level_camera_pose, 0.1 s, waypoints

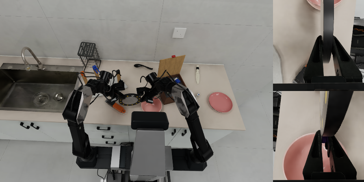R 53 915 500, -56 82 -5, -11 -1 99, 7. L -73 851 487, 70 71 7, 10 0 -99, 11. Camera 1051, 1 85 53, 100 -2 0
R513729375444582495489499599007 L482713372570571507510500401011

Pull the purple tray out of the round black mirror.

R515729375444582495489499599000 L482713372569572507510500401000
